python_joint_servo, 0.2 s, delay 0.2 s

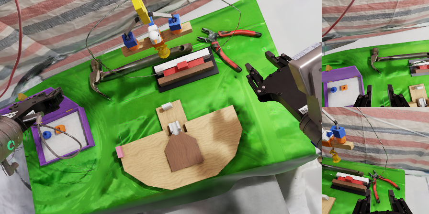R joints -21 44 -25 -105 35 2 -18, 403 -224 206, 86 21 -47, 23 -97 -2, 34. L joints -13 26 27 -107 -77 60 57, 473 177 259, 55 -9 -83, -11 -99 4, 30. Camera 278 -105 713, 21 16 -96, -29 -93 -22
right.servo_j([-0.366, 0.776, -0.444, -1.838, 0.604, 0.040, -0.318])
right.gripper.move(0.034)
left.servo_j([-0.225, 0.453, 0.471, -1.865, -1.352, 1.050, 1.000])
left.gripper.move(0.030)

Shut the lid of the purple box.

right.gripper.move(0.035)
left.servo_j([-0.591, 0.528, 0.525, -1.355, -1.607, 1.190, 0.975])
